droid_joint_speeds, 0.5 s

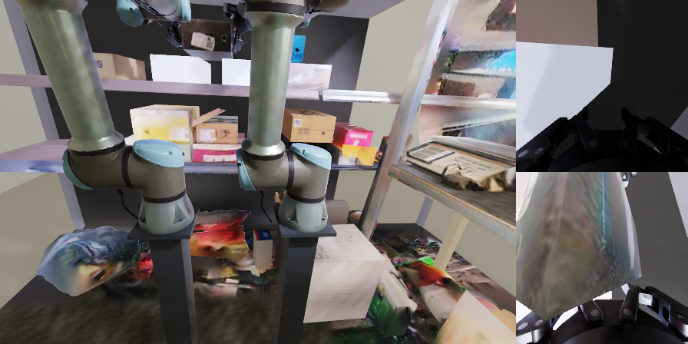R joints 92 -101 95 -141 -75 91, 574 23 179, 79 30 -53, 56 1 83, 72. L joints 92 -99 95 -142 -117 93, 574 236 181, 76 -43 -49, 54 -1 84, 71. Camera -565 -1 -2, 93 -10 -36, -8 -100 5

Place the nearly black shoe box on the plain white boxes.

[-0.03, -0.02, 0.03, -0.02, 0.00, -0.01, 0.18, -0.04, -0.01, 0.02, -0.02, 0.03, -0.03, 0.18]
